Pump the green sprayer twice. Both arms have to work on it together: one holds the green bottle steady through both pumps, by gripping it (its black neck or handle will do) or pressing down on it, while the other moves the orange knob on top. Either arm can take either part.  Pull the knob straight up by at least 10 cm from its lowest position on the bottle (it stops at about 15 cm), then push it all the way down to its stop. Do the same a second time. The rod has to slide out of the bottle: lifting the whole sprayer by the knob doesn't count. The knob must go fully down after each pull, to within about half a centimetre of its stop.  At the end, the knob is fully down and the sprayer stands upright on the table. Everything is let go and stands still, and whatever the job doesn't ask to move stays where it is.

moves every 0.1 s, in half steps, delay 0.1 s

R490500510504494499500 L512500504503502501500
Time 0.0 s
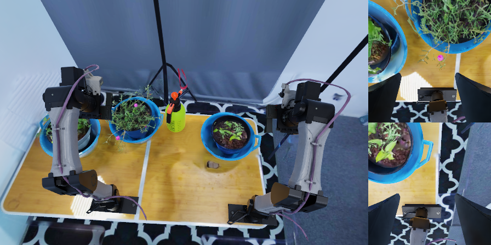C558 R588668346501590544600502494087 L413667362502588548600501494087

R480500521510488500500 L526500506507504500500
R459498539522478500500 L547496511513508498500
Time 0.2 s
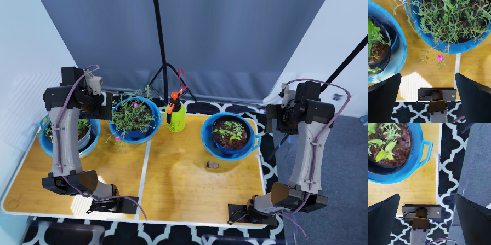C558 R588669347501590544600502495087 L414667363503588548600501494087

R438496548530468501500 L561490511520510498500
R423490546534462503500 L570482510525512497490
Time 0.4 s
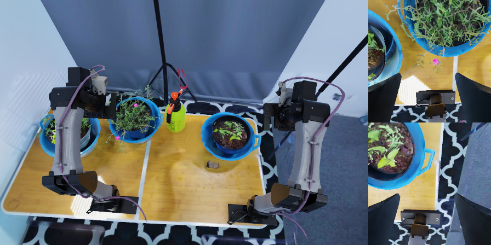C558 R586670352500587549600501500087 L418669365505586550599500490087

R418484543536460507500 L571482507525510497490
R414486540535458508500 L567484509523508498486
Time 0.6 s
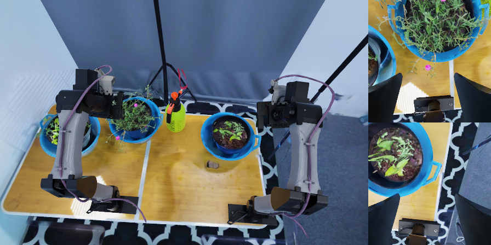C558 R581670357495582556600500509087 L425668367509583555599500485081

R411488537531458510500 L564488512522508497492
R433490520521468510500 L538488505516502499495
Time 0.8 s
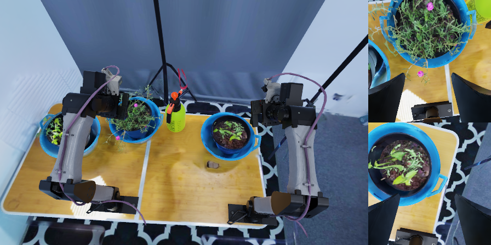C558 R575671361488577563598500518087 L432667368512579560598500480073

R433490520521468510500 L538488505515502497493
R425486525528466509500 L544486511519504496493
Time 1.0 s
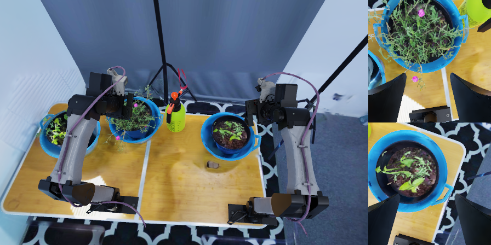C558 R570671364482573565597501525087 L436668369514577562598500478069

R434484517524470510500 L539486507518506497500
R429488513522468511500 L538486505518506497500
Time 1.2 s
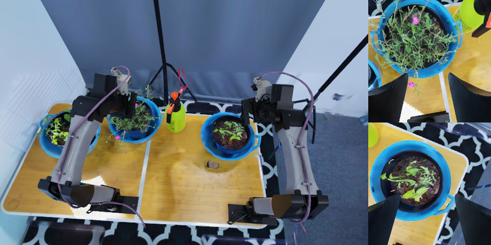C558 R566672368476568569595501532087 L440668371517574565597500475064

R422486520526466513500 L544484511519506496500
R429486513522470511500 L537484508517506496500
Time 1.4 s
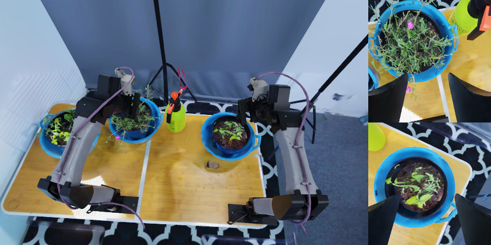C558 R562672371470564571592501538087 L444668372519572567596500473064

R425490511521468512500 L537486508517506496500
R418488515525466515500 L544484514521506495500
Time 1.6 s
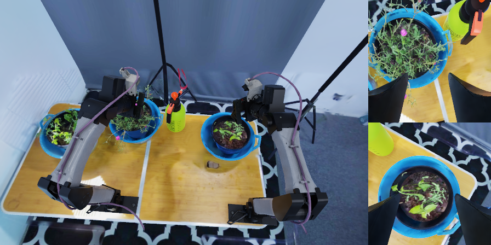C558 R557673373464559572590501544087 L448667373522569569595500470064

R428488509521470512500 L537484508517506496500
R423494505517468515500 L537486508517506496500
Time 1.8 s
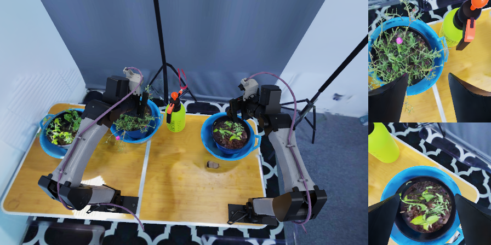C558 R552673376457553573586501550087 L452667375525565572594500467064

R416494512521466517500 L542484515520506494500
R424498506517470515500 L537486511515506494500
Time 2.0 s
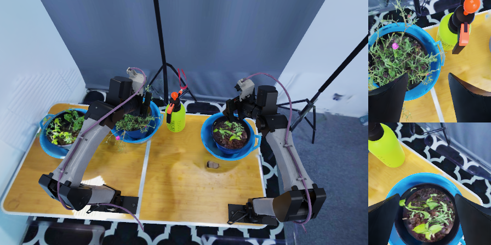C558 R547672378451547574583500556087 L456667377527562574594500465064

R420510504511468516500 L536488509514506495500
R413514512513466518500 L541486518517508493500
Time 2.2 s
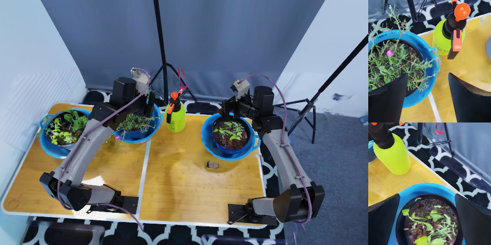C558 R542672380444540573579498562087 L459667378530559575593500463064

R422516508509470516500 L537490515515508494500
R418520501505468518500 L539496514514508495500
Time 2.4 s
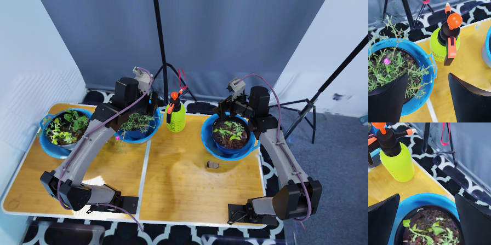C558 R536673382438534571574497567087 L463665380534554577592500460064

R412516503510468522500 L545498520514510495500
R420514500506470520500 L541500518512510496500
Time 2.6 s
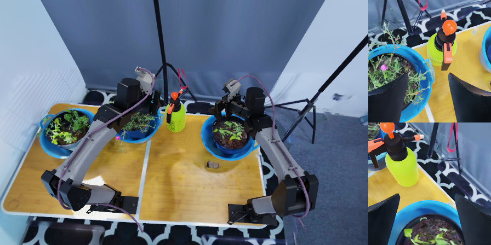C558 R531673384432527568570496572087 L466665381536550579591499458064

R421524494501470519500 L540506519510510498500
R424518496501472519500 L539504517510510498500
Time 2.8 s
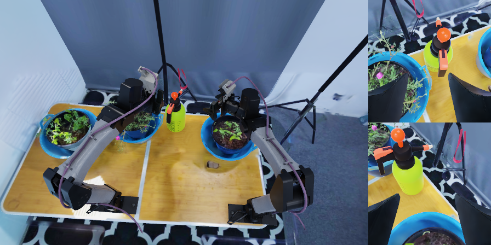C558 R525675386426522564565496576087 L469664383539546580590499457064

R425518494503472518500 L540502516510512498500
R440520491497476514500 L531504510507510500500
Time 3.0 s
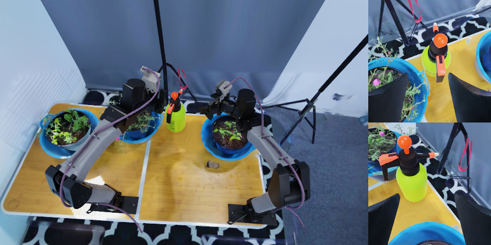C558 R520675387422516560560496580087 L472664385541543581589499455064

R450516488496480512500 L527502508507510500500
R456512489498482511500 L525502507506508498500
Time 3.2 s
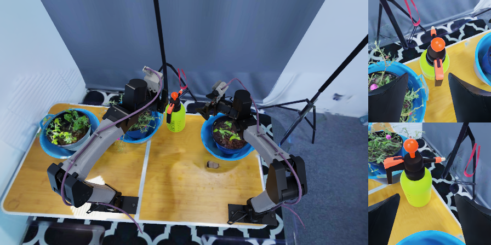C558 R516677388418513556557497582087 L474665386542541581589500454064

R458510488498482511500 L523500506506508498500
R462512487497484509500 L522502504504508499500
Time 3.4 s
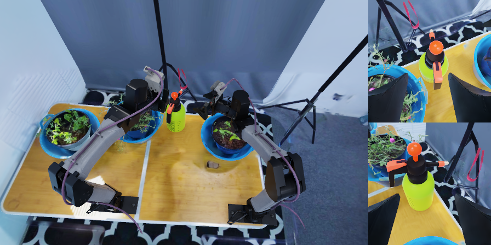C558 R513677388416510554554497584087 L475665387543539581588499453064

R466514487496486508500 L521502502503508501500
R469510487497488507500 L519502504503508501500
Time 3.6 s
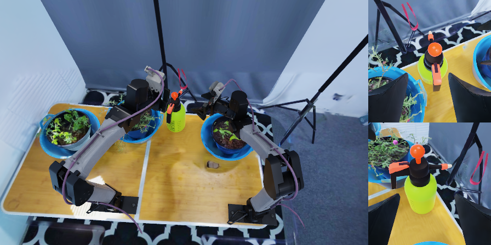C558 R511678388415508552552498585087 L476665388544538581588499453064

R469510490497488507500 L521500505506508501500
R469510490497488507500 L521496505507508500500
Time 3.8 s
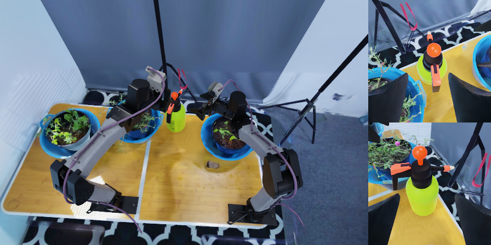C558 R510678388414506551551498586087 L477665388545538581588499452064

R475510488496488505500 L517498500506508501500
R480508489495490503500 L513502498501506502500
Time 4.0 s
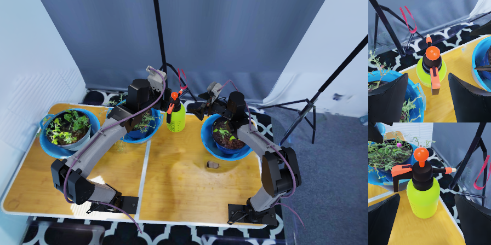C558 R509679388413505549549498587087 L478665389545536581587499451064

R485504489497492502500 L510502498501506502500
R486502490497494502500 L510500498501506502500
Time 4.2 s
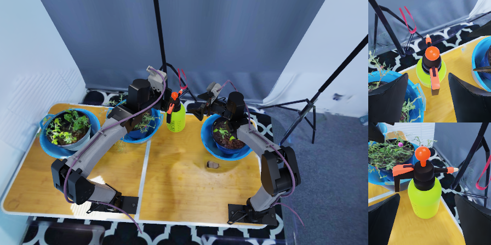C558 R508679388413505548548499588087 L478665389546537581587500451064

R486500490498494501500 L510500498503506501500
R486500490498494501500 L509498499
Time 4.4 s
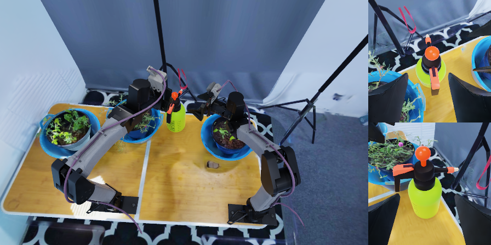C558 R508679388412505548548499588087 L478665389546537581587500451064

R490500492 L508500497
R494500495 L506500498
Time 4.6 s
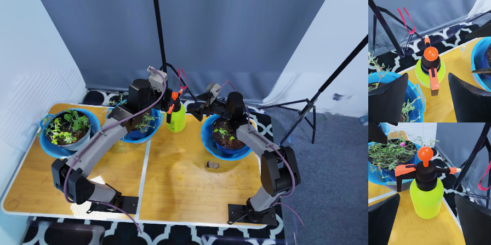C558 R507679387412505547547500588087 L479665389547536581586500450064

hold
hold
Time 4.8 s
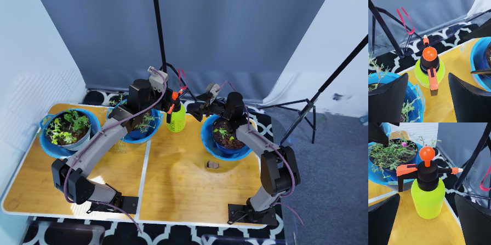C558 R507679387411505546546500589087 L479665388548536580586500449064

hold
hold
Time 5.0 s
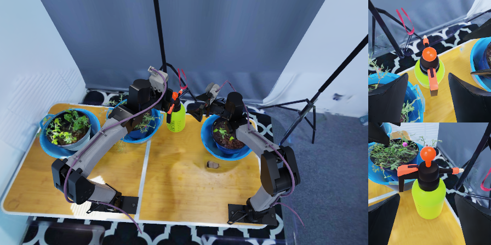C558 R506679387411505546546500589087 L479665388548536580586500449064

hold
R488516511501496502500 L507510510
R474532518501492504500 L514520520
R459554526499486506500 L519534531
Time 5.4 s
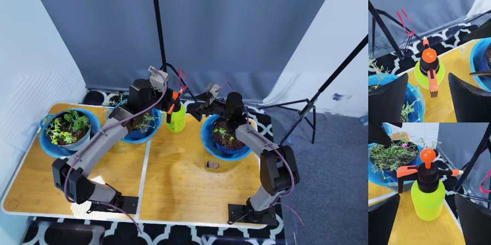C558 R505680388411504545545499589087 L480665389548535580586500449064

R450558530500482507500 L521540534
R462532522502484506500 L515530526
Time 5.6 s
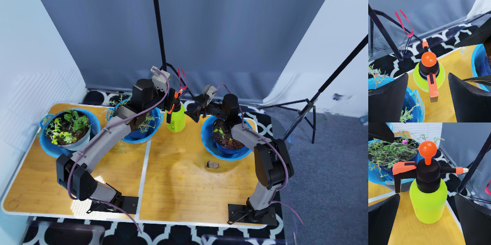C558 R502687390409503542542500591087 L482668392548535580586500449064

R459518521503482508500 L514526524
R457504522507482510500 L515520526
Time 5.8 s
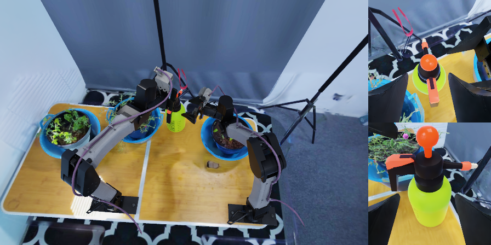C558 R499693392407502538538502593087 L484671395548536580586500448064

R456508524506482508500 L515520526
R470508513501488504500 L511512516
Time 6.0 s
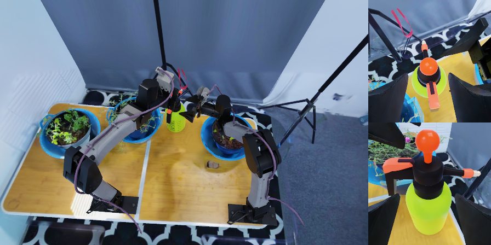C558 R495694394406499533533500594087 L485674397548536580586500448064

R474500511502492503500 L510502515
R473488514505494504500 L509494516
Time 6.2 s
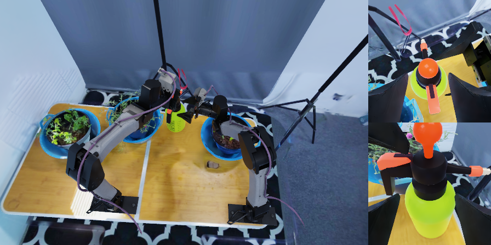C558 R493697394405499530530502595087 L486676398548537579586500448064

R473488517505496504500 L508494519
R476494514505496504500 L508492519
